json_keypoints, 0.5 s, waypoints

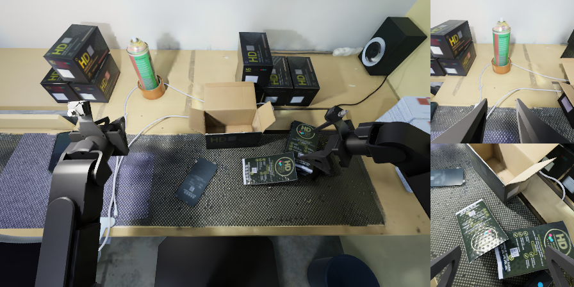R 462 -252 170, 38 54 -75, 82 -58 0, 99. L 501 260 233, 94 1 -33, 1 -100 0, 35. Base. Camera 218 26 624, 48 -3 -88, -3 -100 2
{"right": {"points": [415.3, -317.2, 259.6, 412.8, -217.9, 169.6, 510.2, -286.9, 169.9]}, "left": {"points": [387.6, 258.9, 272.6, 501.0, 232.2, 232.9, 500.7, 287.1, 233.0]}, "base": [0.0, 0.0, 0.000]}

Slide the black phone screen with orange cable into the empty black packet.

{"right": {"points": [415.0, -317.1, 259.4, 412.8, -217.7, 169.5, 510.0, -286.9, 169.8]}, "left": {"points": [387.6, 258.8, 272.7, 501.0, 232.0, 232.7, 500.6, 287.3, 232.9]}, "base": [13.5, -1.8, 0.001]}
